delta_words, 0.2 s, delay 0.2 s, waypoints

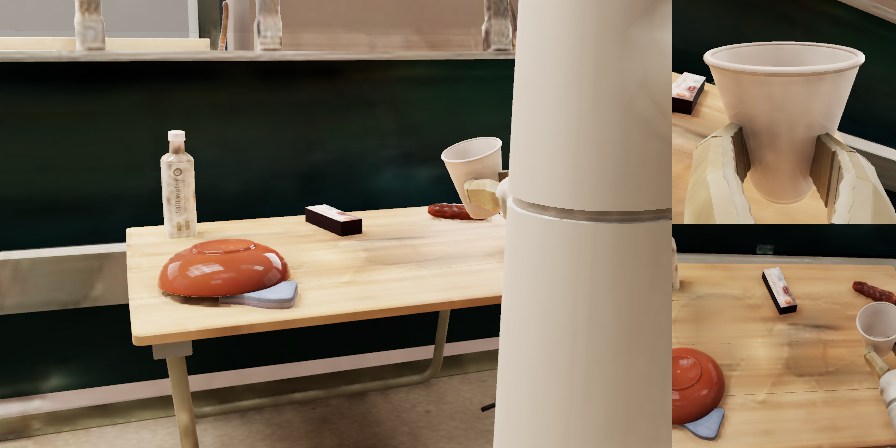R 258 213 1176, -31 -1 95, 90 -33 29, 78. Camera 345, 0 24 97, 100 0 0

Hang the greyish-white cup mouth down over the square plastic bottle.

R left 56 up 35 away 25 tipaway 7 ccw 5 tipright 14 close 41
